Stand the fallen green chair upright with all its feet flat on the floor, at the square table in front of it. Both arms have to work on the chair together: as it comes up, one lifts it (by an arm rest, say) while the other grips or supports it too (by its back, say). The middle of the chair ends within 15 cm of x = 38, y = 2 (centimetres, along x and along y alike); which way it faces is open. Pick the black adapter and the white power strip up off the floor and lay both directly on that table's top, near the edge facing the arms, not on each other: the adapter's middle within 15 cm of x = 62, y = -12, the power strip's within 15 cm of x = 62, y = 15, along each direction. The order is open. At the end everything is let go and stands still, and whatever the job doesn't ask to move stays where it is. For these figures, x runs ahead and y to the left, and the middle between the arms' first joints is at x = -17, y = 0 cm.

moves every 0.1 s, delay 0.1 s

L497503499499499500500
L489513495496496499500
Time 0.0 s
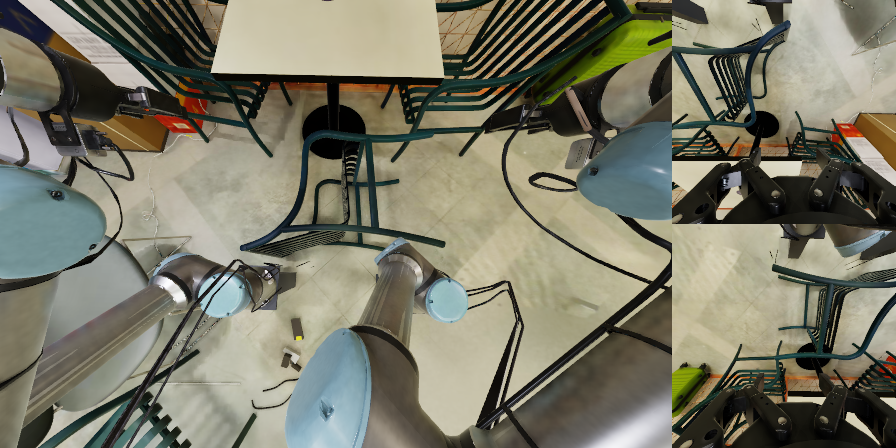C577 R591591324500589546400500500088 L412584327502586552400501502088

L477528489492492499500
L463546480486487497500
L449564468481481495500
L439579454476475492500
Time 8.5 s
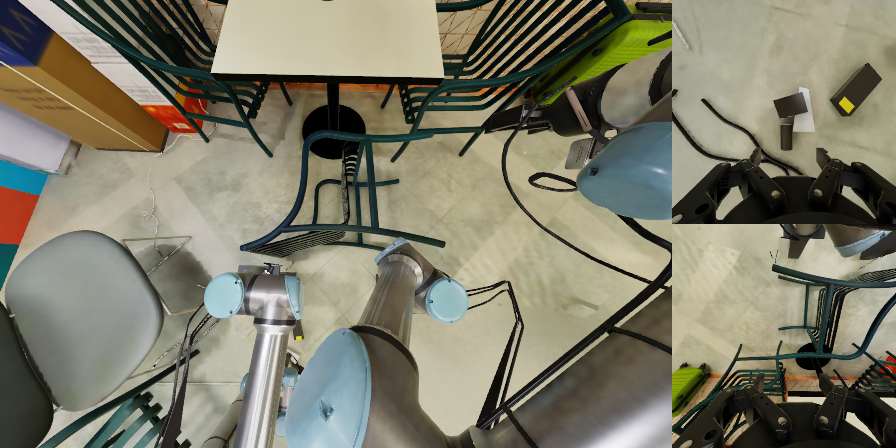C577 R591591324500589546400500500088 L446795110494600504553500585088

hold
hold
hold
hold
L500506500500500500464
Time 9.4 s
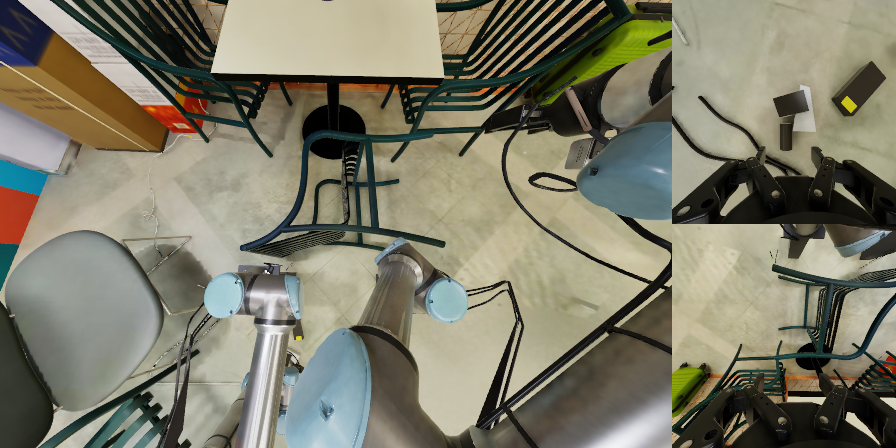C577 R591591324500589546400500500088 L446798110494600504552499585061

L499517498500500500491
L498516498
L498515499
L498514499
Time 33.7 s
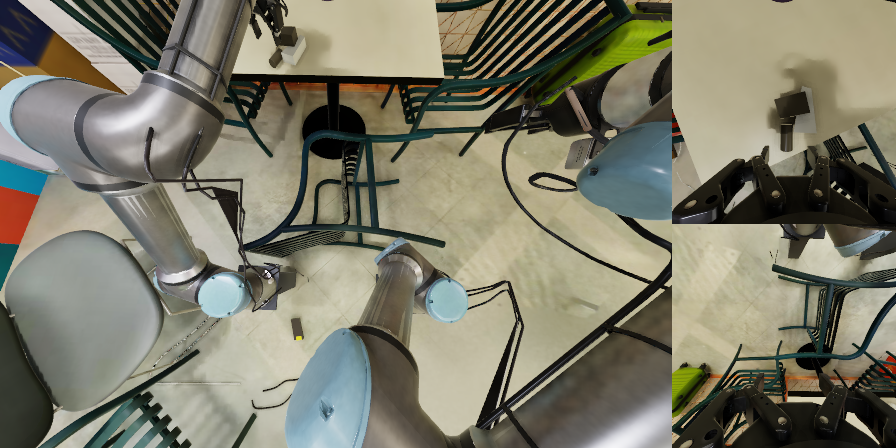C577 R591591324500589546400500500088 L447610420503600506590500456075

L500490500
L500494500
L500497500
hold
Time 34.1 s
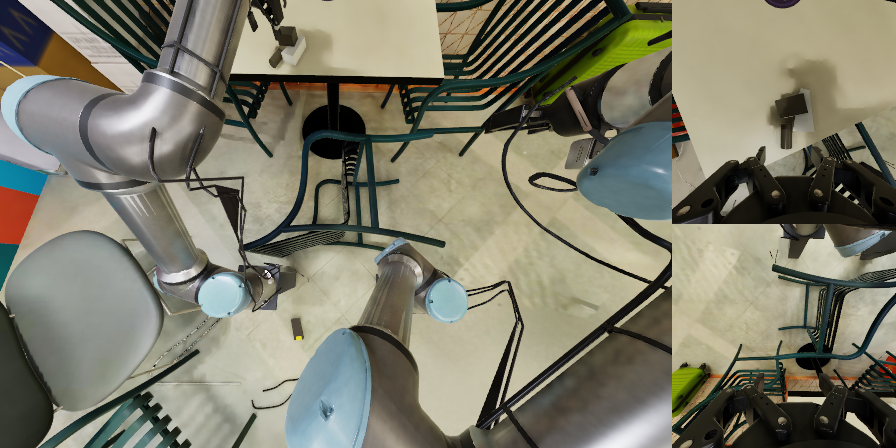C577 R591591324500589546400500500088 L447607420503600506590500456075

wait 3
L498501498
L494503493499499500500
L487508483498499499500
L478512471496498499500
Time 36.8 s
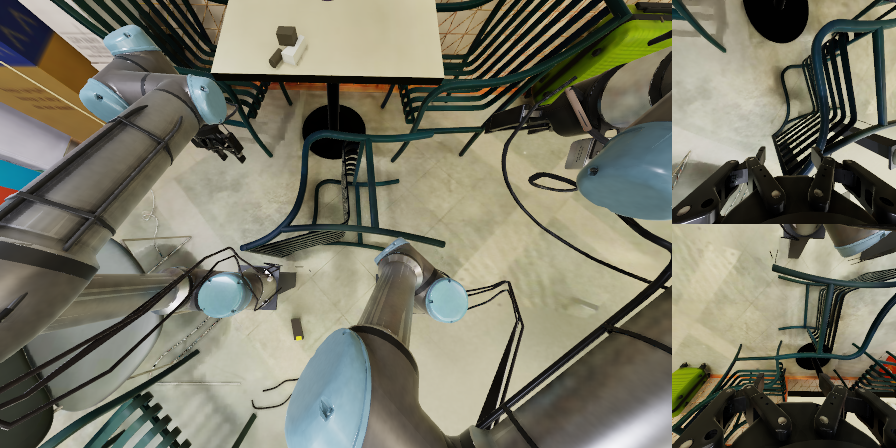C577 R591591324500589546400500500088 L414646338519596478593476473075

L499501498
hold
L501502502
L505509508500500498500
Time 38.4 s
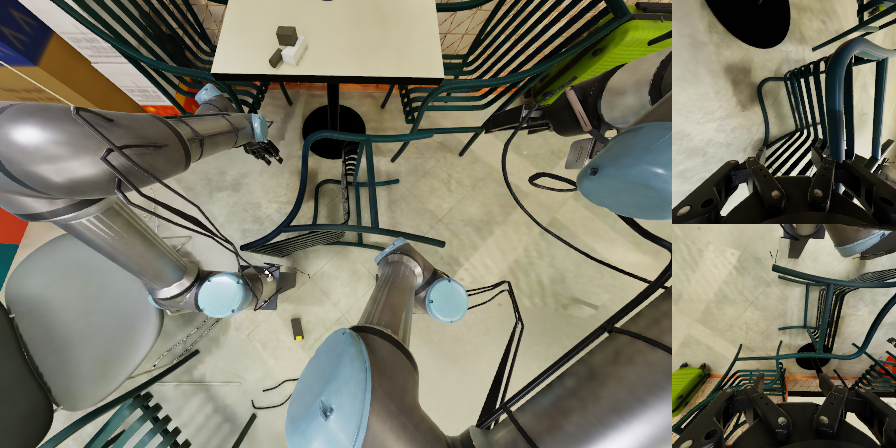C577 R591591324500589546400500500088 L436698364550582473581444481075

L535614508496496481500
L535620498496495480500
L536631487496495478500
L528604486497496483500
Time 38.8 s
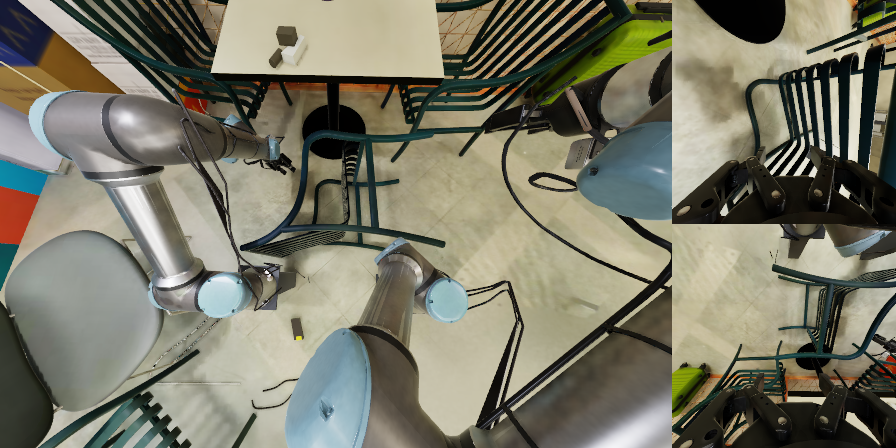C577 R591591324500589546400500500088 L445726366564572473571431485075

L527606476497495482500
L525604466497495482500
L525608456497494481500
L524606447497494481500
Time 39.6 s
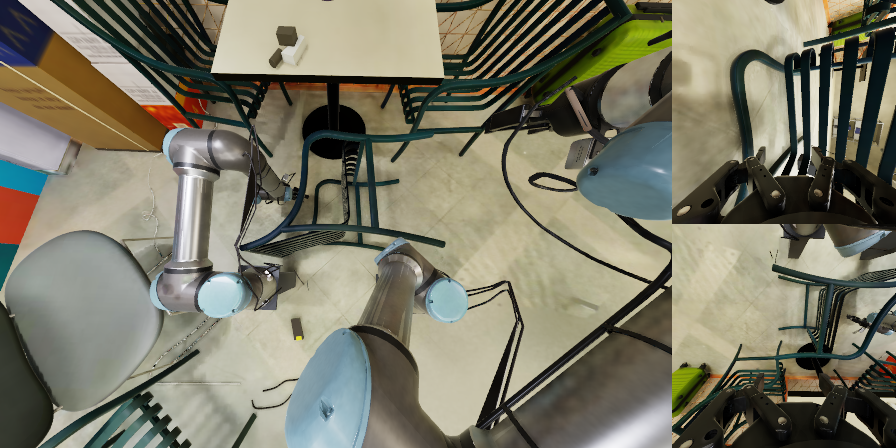C577 R591591324500589546400500500088 L456775346585548477548413494075

L508539463499497492500
L505525475499498495500
L503515485499499497500
L501509492
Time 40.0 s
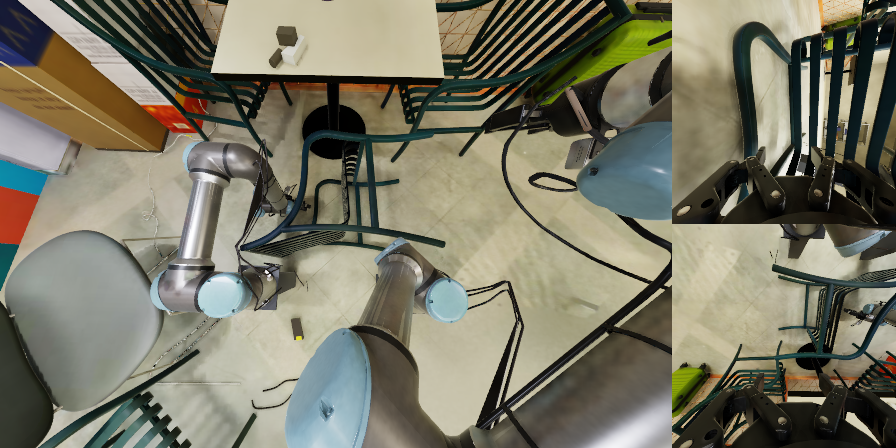C577 R591591324500589546400500500088 L458783338588542479542410496075

L501505496
L500503498
L500503499
L500502499
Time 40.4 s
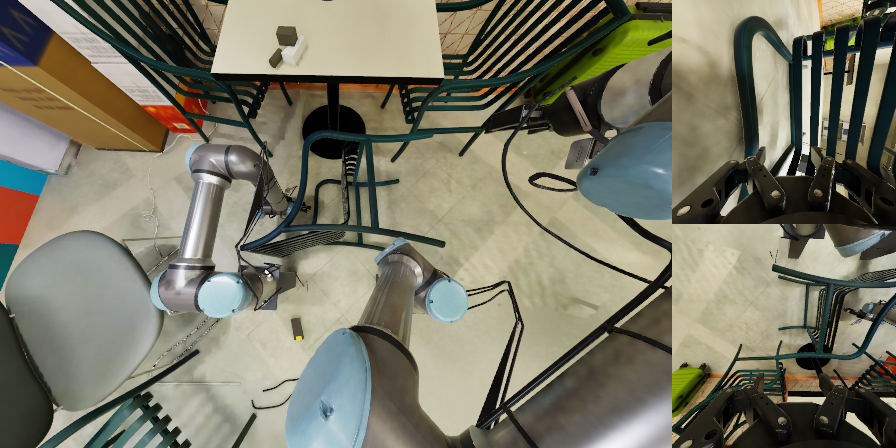C577 R591591324500589546400500500088 L458784337588542479542409497075

hold
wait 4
R497503500499499500500
R490510500497496501500
R478522499493492502500
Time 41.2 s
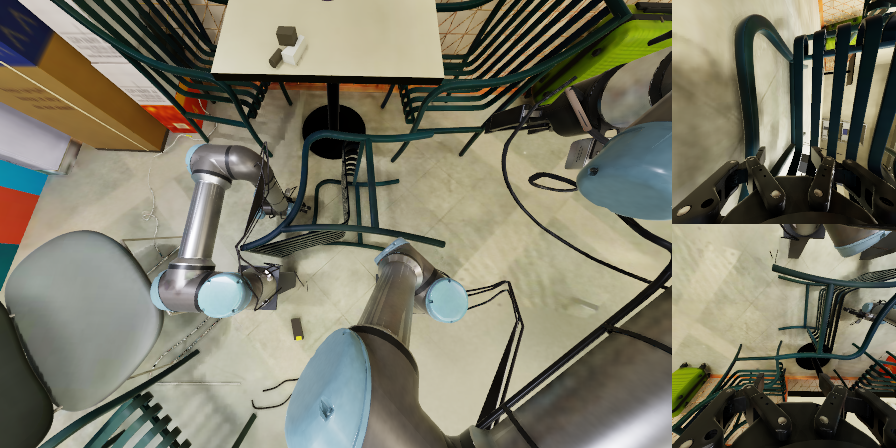C577 R590591324500589546400500500088 L458785337588541478542409497075

R464537497488487503500
R448551493483481503500
R433564487478476503500
R421574477474470502500
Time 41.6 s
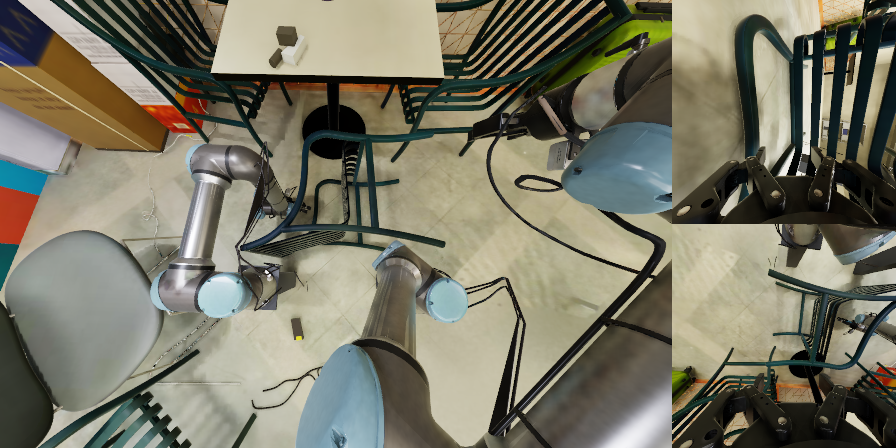C577 R581600323493593536401497488088 L458785337588541478542409497075

R412582466470465501500
R407587452467461498500
R428567458474468498500
R429567447472466495500
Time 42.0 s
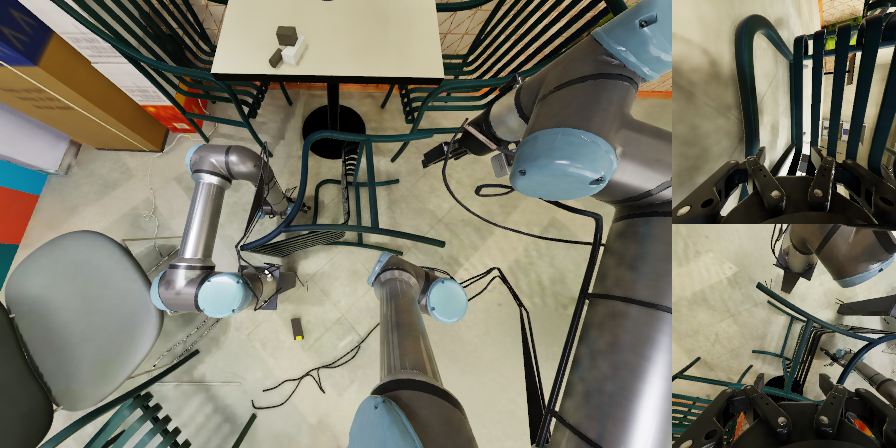C577 R560619315485598509408490462088 L458785337588542478542409497075

R432566436471463493500
R432570421468458490500
R437570409467453487500
R455553426474463489500
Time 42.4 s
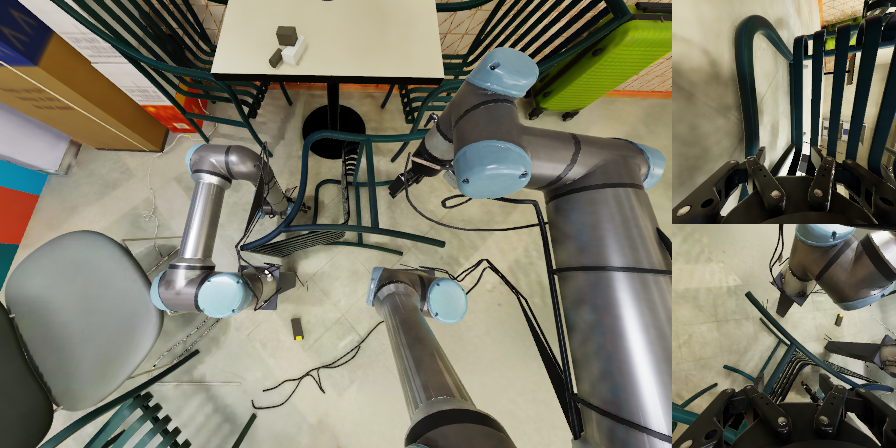C577 R543635300493598481423483438088 L458784337588542478542409497075

R464548423475462487500
R474543422476461485500
R481541418477459483500
R488538418477458482500
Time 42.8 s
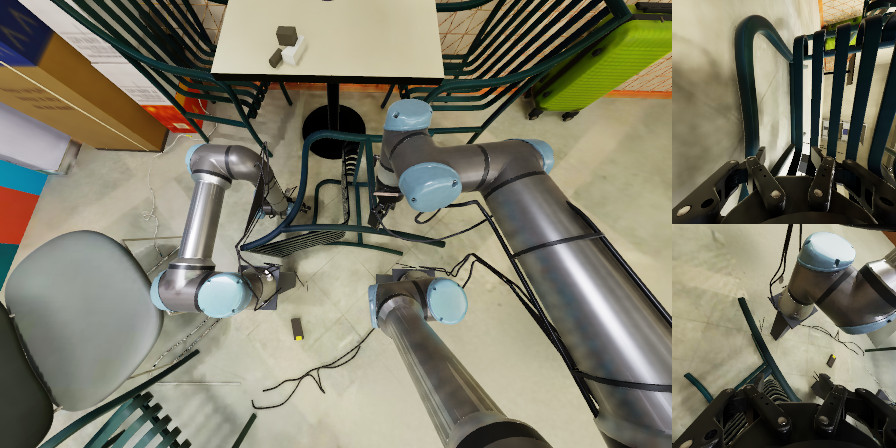C577 R534647281513592462444475421088 L458784337588542478542409497075

R496532424480460482500
R501526435483465484500
R505519448486471486500
R505513463490479490500
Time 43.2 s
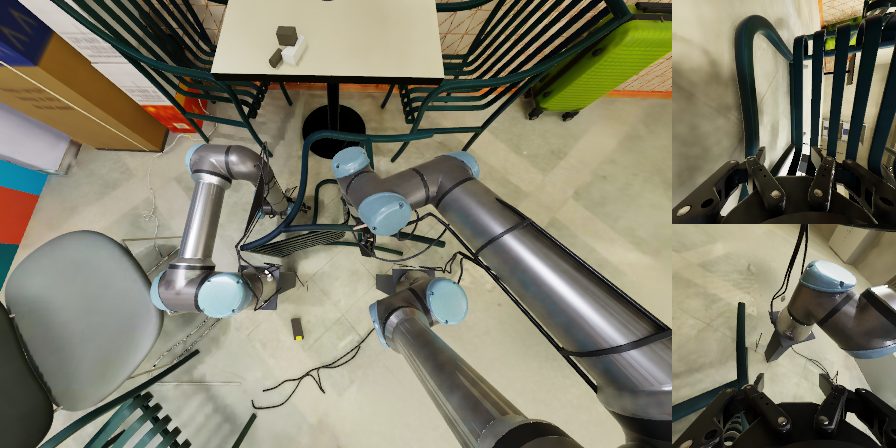C577 R533655263539581456467467411088 L458784337588542478542409497075

R505508477494486493500
R503505487496492496500
R502503493498495498500
R501502497
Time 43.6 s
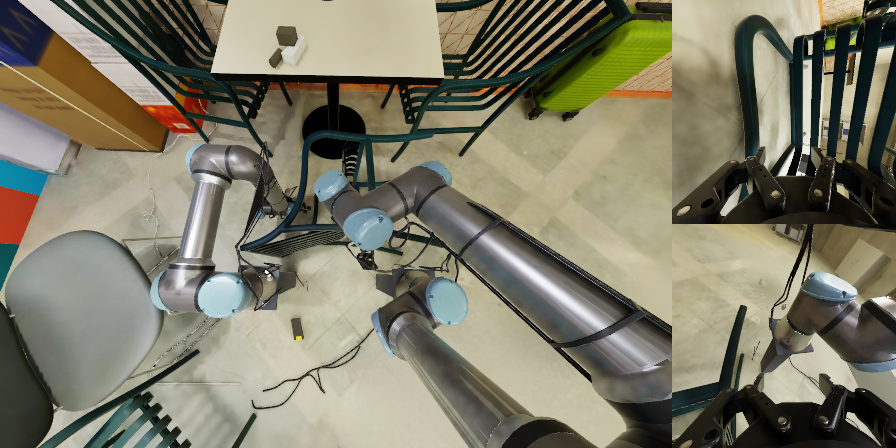C577 R534656258548577457475464410088 L458784337588542478542409497075

R501501498
hold
hold
hold
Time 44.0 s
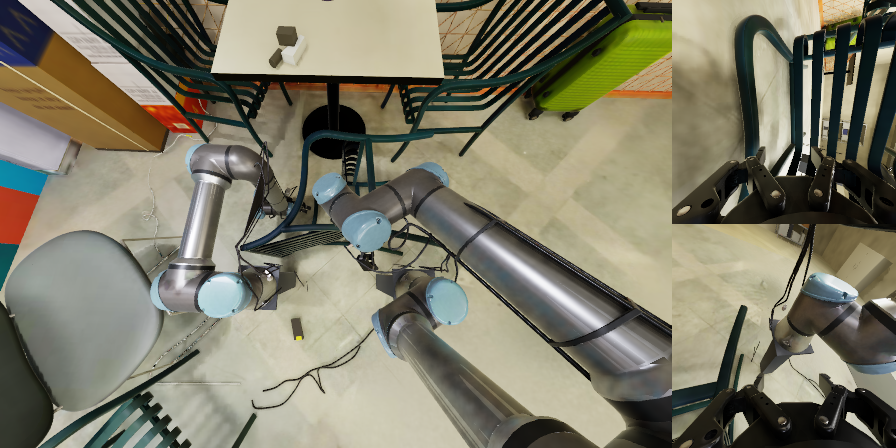C577 R534657257549576457477464410088 L458784337588542478542409497075

hold
R498500500
R493499499500497500500
R484498496499492500500
R472497493499487500500
R460497487498481500500
R449497480497476500500
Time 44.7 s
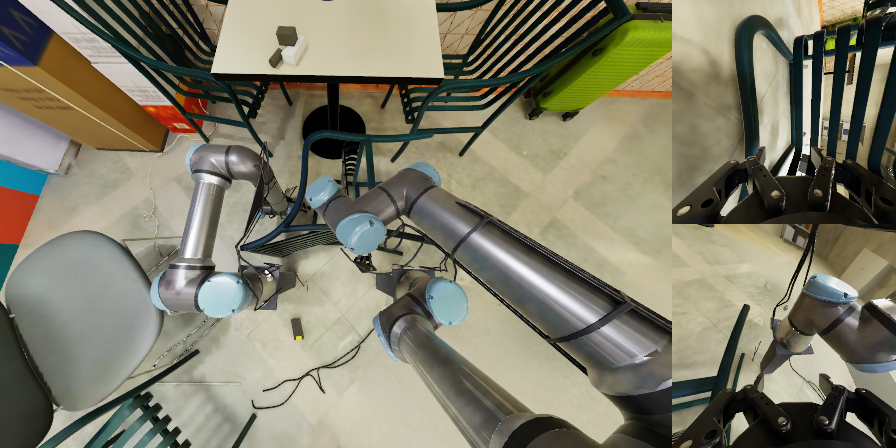C577 R530656256552576461484463408088 L458784337588542478542409497075

R439498470496471500500
R431500458496466499500
R426503445496463499500
R424505430495460498500
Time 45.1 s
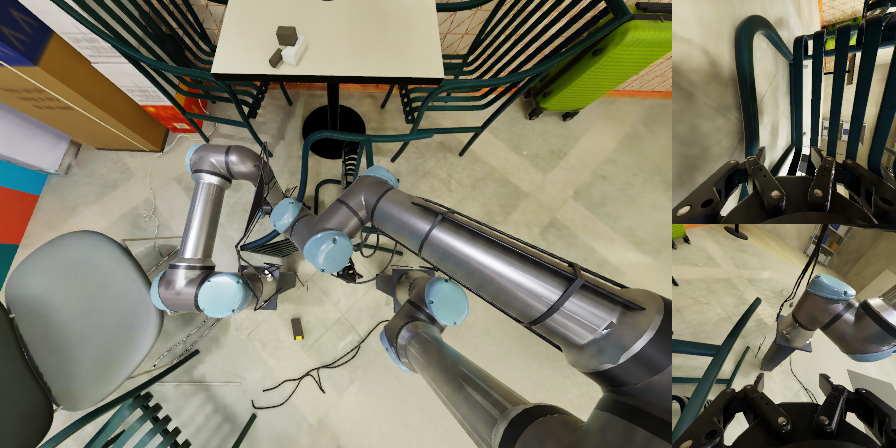C577 R515656249561574473507460408088 L458784337588542478542409497075

R426508415495458498500
R432511401495457497500
R440515389496457497500
R458512411497468498500
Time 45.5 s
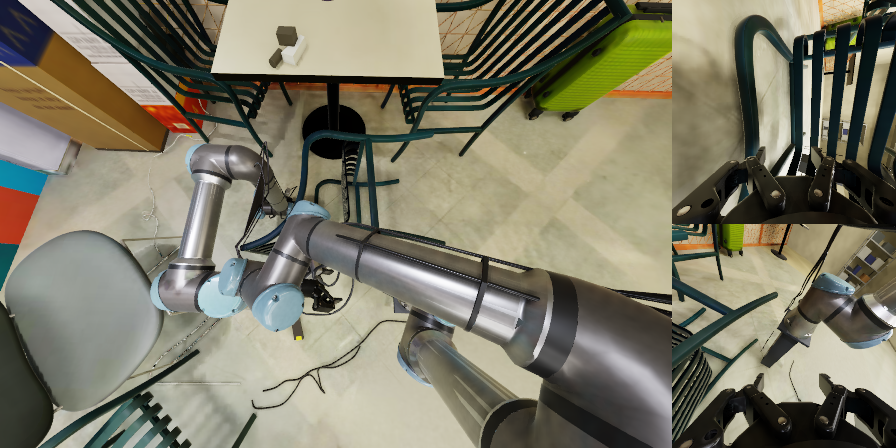C577 R498658229569572493537456418088 L458784337588541478542409497075

R467514405497468498500
R477516400497469497500
R484518392497468497500
R492520388498468497500
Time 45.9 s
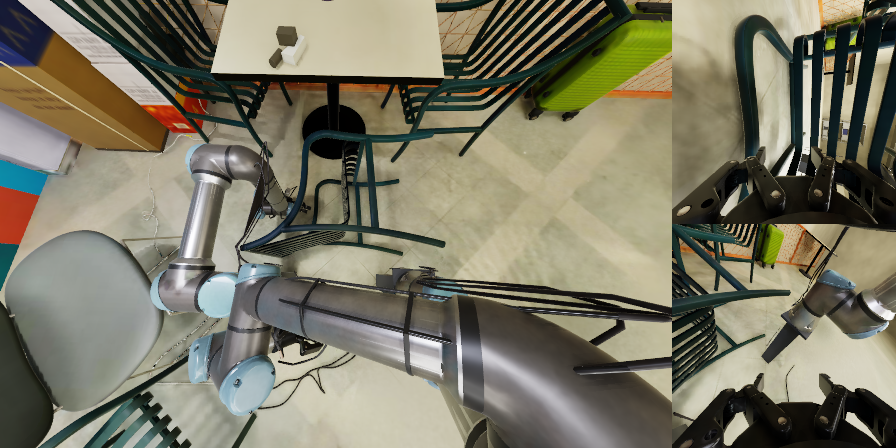C577 R490662205570570511557453432088 L458784337588541478542409497075

R501520392498470497500
R507519403499473497500
R510516419499478498500
R510512440499484498500
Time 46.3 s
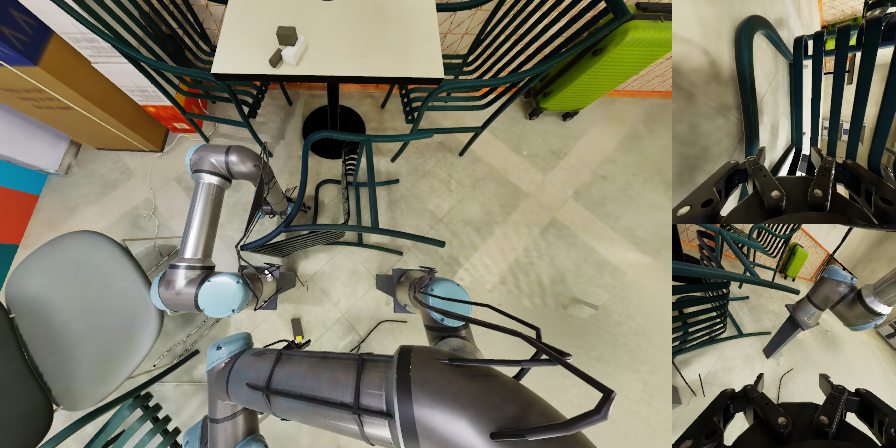C577 R490667181567569527571451449088 L458784337588541478542409497075

R507508461499490499500
R504504477499494499500
R502502488
R500501494
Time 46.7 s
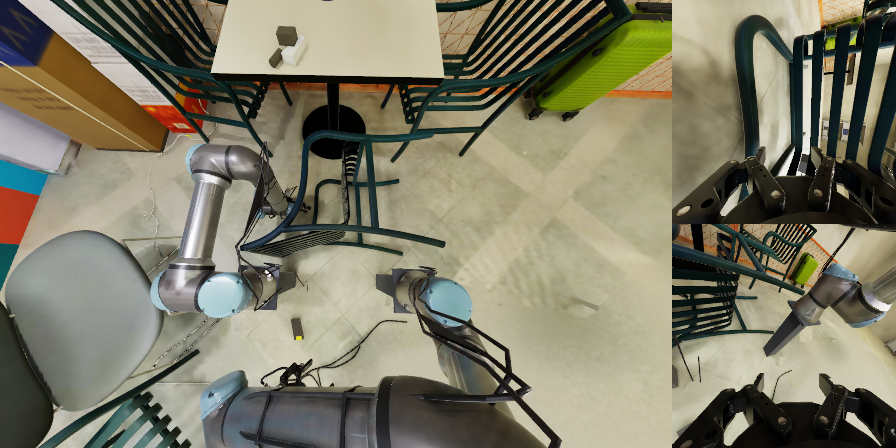C577 R492668172565568533574450456088 L458784337588541478542409497075

R500500497
R499500498
hold
hold
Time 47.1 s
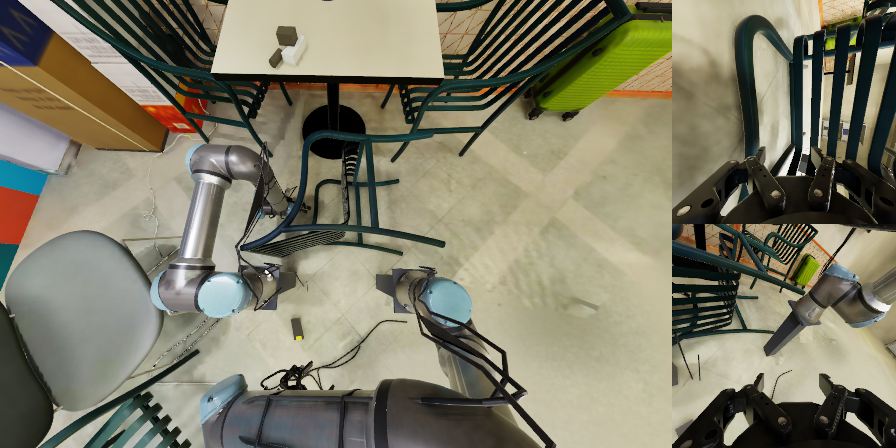C577 R492669171565568533575450456088 L458784337588541478542409497075

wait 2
R499503500
R494510498499500501500
R486522496498498503500
R475537493496497505500
R465553490494495507500
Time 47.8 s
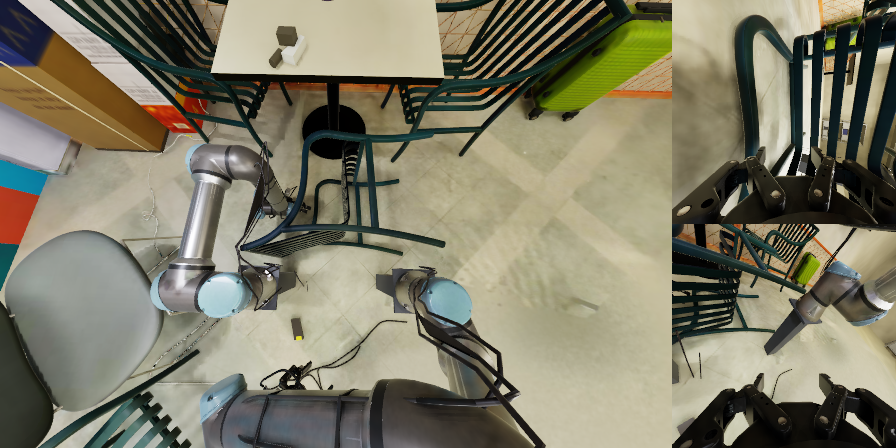C577 R490672170564569532575450457088 L458784337588541478542409497075

R456569488492493508500
R449583486490490510500
R443596485489489511500
R440607484488487513500
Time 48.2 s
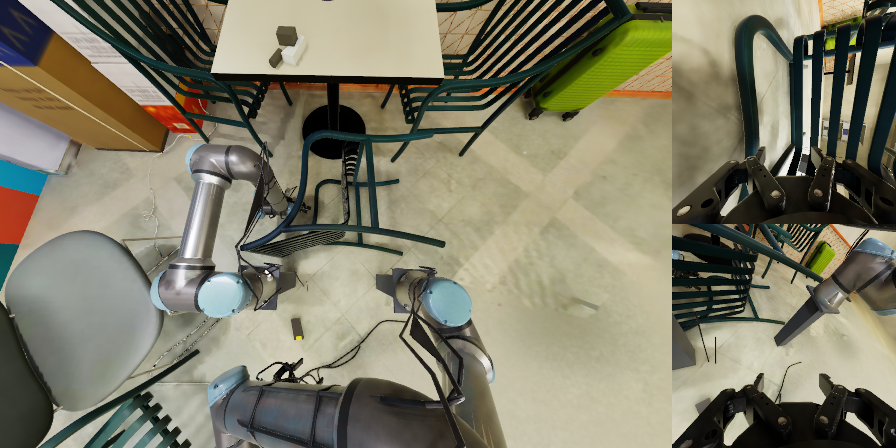C577 R479689167557576531581453466088 L458784337588541478542409497075

R438615483488486514500
R452590488491489511500
R453594488491488512500
R454599488491487513500
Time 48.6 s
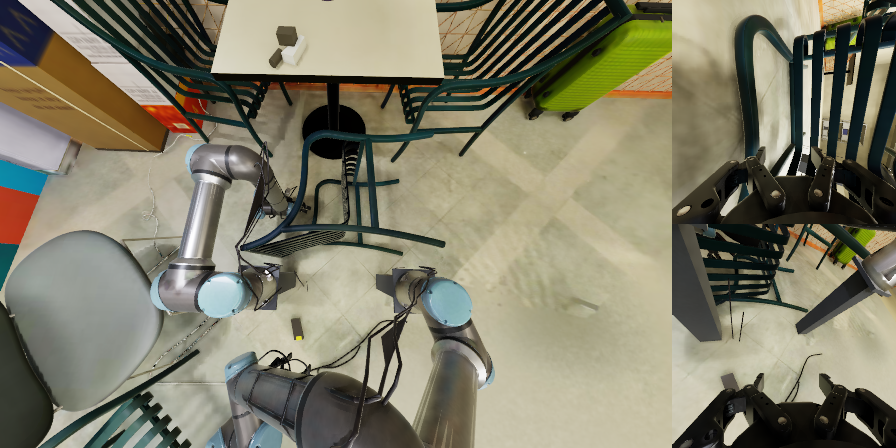C577 R465714163546584528589459479088 L458784337588541478542409497075

R453610488490485515500
R453618489489484516500
R456620490489483517500
R461619492490483517500
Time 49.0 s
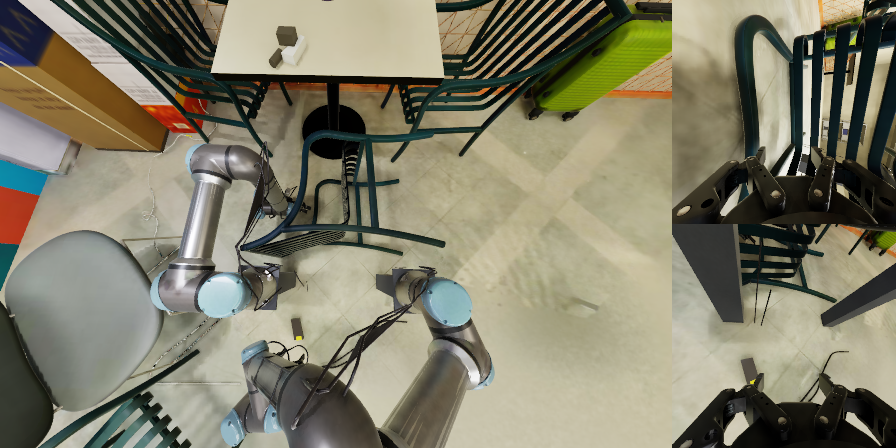C577 R454740160532591525595469493088 L458784337588541478542409497075

R467614494491483517500
R474607496492483517500
R480599498493484516500
R486589500495485515500
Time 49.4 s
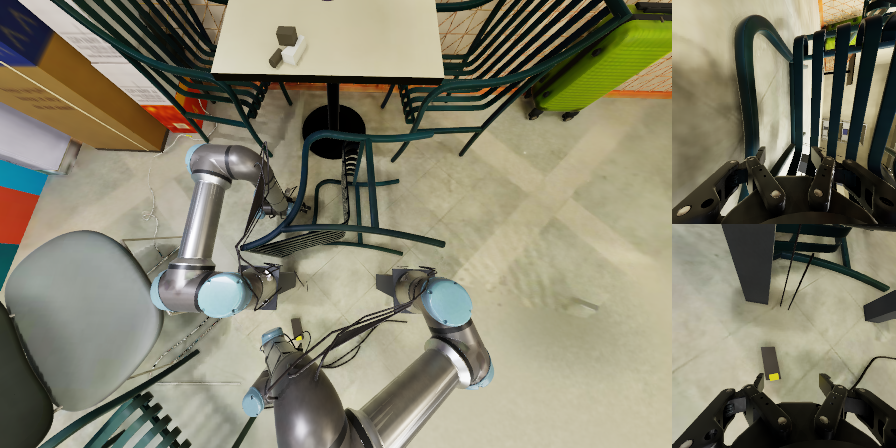C577 R446768158515597521598482509088 L458784337588541478542409497075

R491578501496486514500
R495567503497488513500
R498555503497490511500
R500543503498492509500
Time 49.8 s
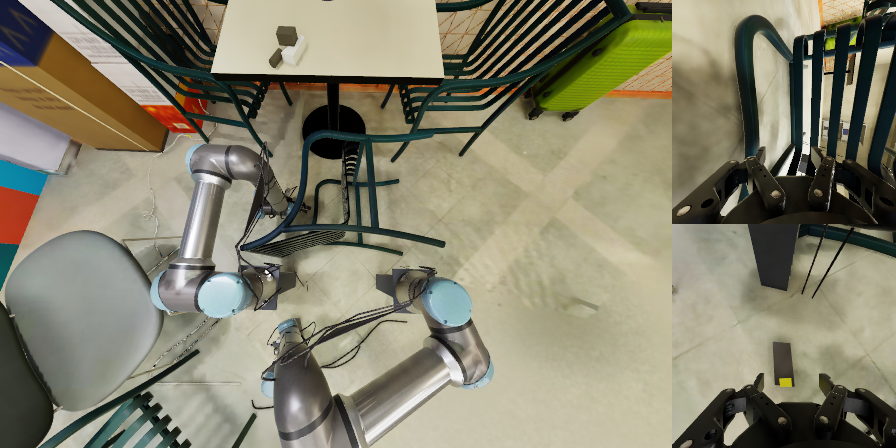C577 R444786158502598518598494520088 L458784337588541478542409497075

R500530503498494506500
R500519502499496504500
R500511502500498502500
R500505502
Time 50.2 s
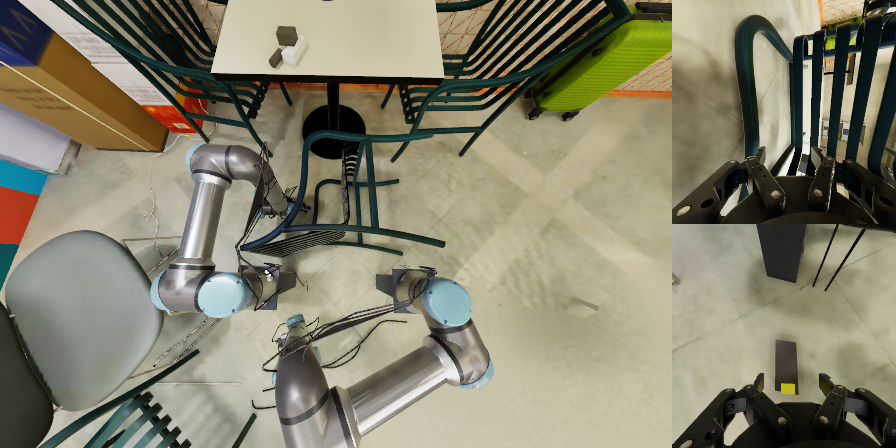C577 R444793158497599517597499525088 L458784337588541478542409497075

R500503502
hold
hold
hold
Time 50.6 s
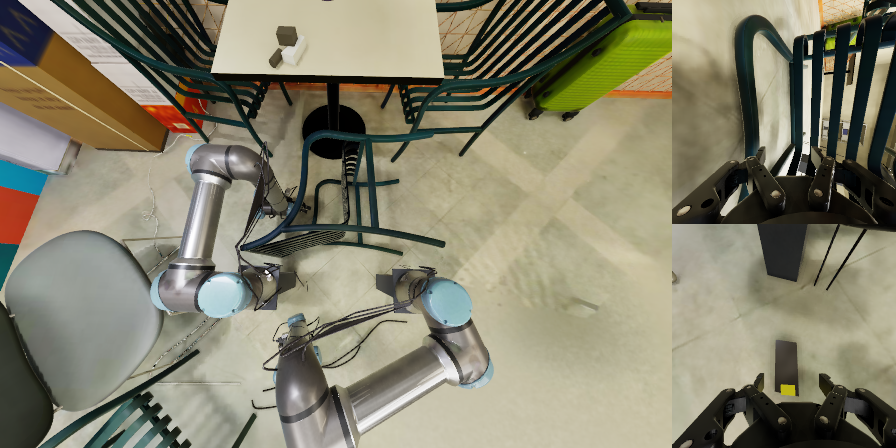C577 R444794159496598517597500525088 L458784337588541478542409497075

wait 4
R499505499500500500495
R498511499500499500495
R496516500500499500495
R496520500
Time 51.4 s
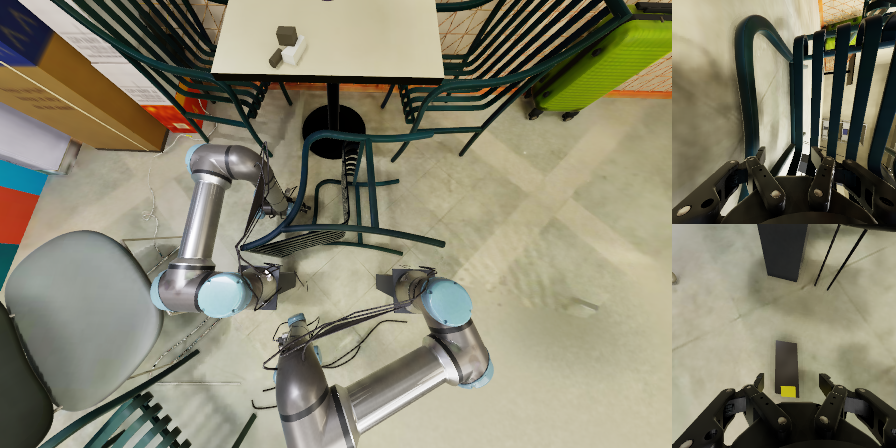C577 R444795159496598517597499525085 L458784337588541478542409497075

R496521500
R497517501
R497516501
R498515502
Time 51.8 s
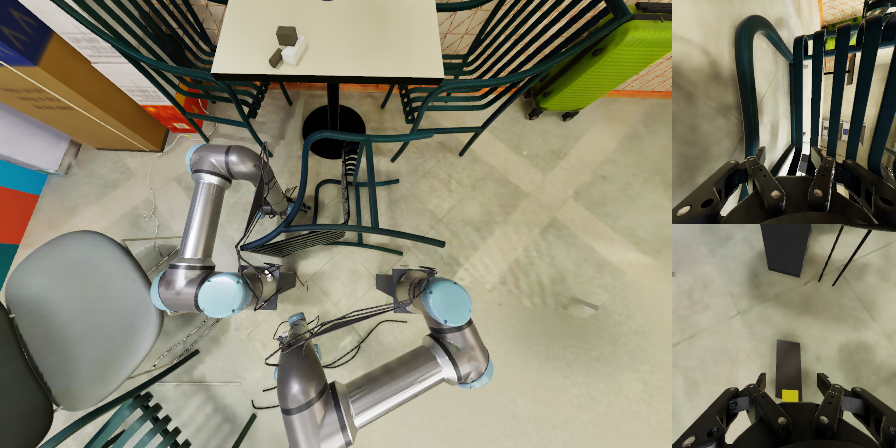C577 R443800159496598517597499526083 L458784337588541478542409497075

R498515502
R498514502
R498512502
R499511502
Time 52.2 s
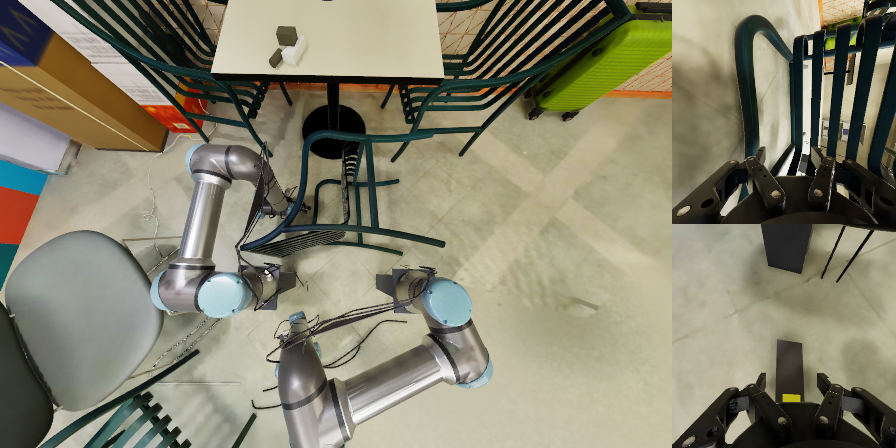C577 R443804159496598517597499526083 L458784337588541478542409497075

R499511502
R499510502
R499510502
R499509501
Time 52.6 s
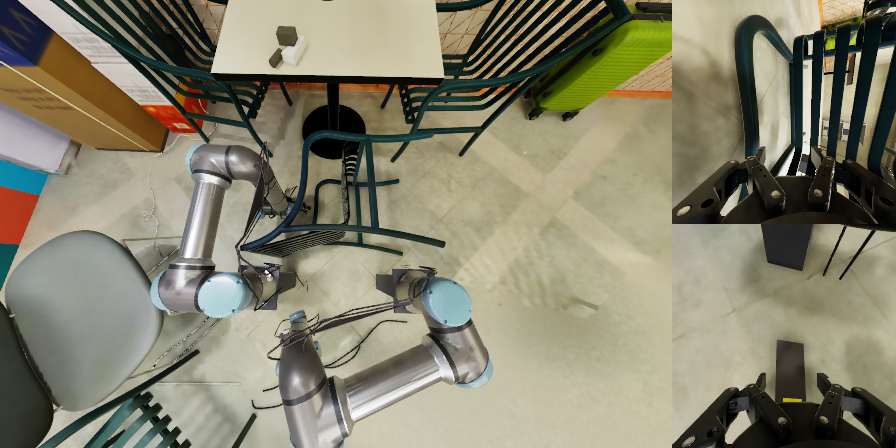C577 R442806160496598517597499526083 L458784337588541478542409497075

R499508501
R499507501
R499506501
R499506501
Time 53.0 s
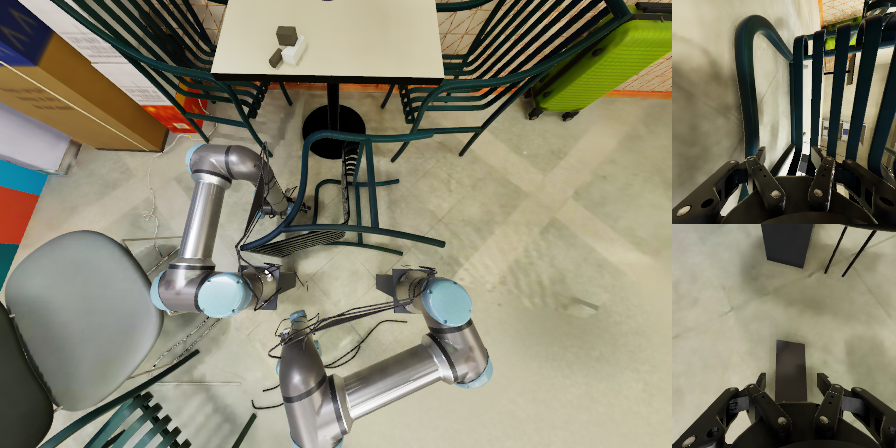C577 R442808160496598517597499526083 L458784337588541478542409497075

R499504501
R500504501
R500504501
R500504501
